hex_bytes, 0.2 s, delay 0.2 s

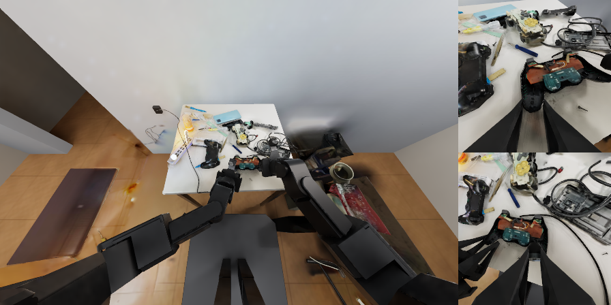R 143 512 233, -28 84 46, 96 20 22, 17. L 13 558 219, 25 64 73, 95 0 -32, 32. Base. Camera 582, -1 87 50, 100 1 0

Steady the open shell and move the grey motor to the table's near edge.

7F57FF7FA800800800E0B800800800800800800BA9800800800
